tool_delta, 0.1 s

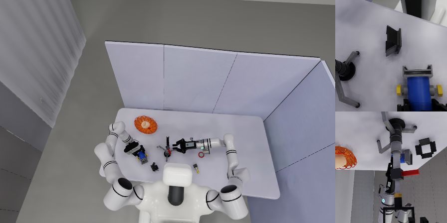R 63 1177 435, -97 26 -2, 2 0 -100, 14. L -162 1371 455, 37 91 -18, -86 26 -43, 40. Camera 1399, 2 86 50, 100 -2 0

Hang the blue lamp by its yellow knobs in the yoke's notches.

R500500500500500500501 L503498491500500500487
